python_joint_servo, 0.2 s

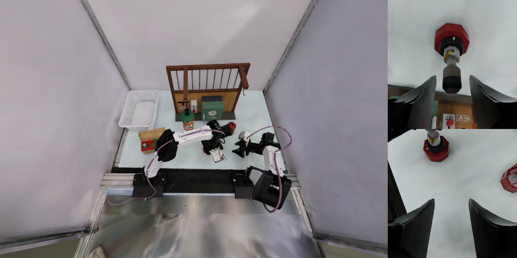R joints -22 56 29 -56 -65 -82, 180 -227 116, 39 82 -42, 90 -43 0, 50. L joints -66 125 111 -76 0 92, 207 -65 103, 0 0 -100, -39 92 0, 50. Camera -180 7 961, 50 2 -86, 1 -100 -2
right.servo_j([-0.382, 0.979, 0.510, -0.975, -1.131, -1.429])
right.gripper.move(0.050)
left.servo_j([-1.156, 2.187, 1.934, -1.324, -0.002, 1.604])
left.gripper.move(0.050)

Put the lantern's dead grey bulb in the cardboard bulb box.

right.servo_j([-0.375, 0.979, 0.507, -0.970, -1.124, -1.427])
left.servo_j([-1.156, 2.186, 1.935, -1.316, -0.002, 1.600])
